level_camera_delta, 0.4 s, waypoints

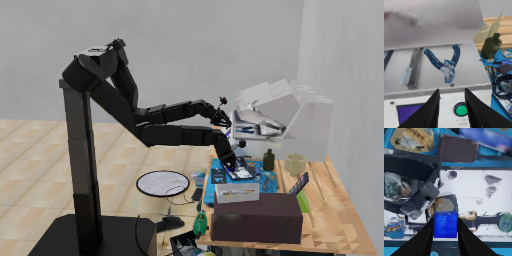R 181 821 1716, 37 93 9, 24 0 -97, 30. L 187 687 1940, 85 50 -14, -16 0 -99, 33. Camera 846, 0 34 94, 100 0 0

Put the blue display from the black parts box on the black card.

R500495504500500500492 L494500504500500500501
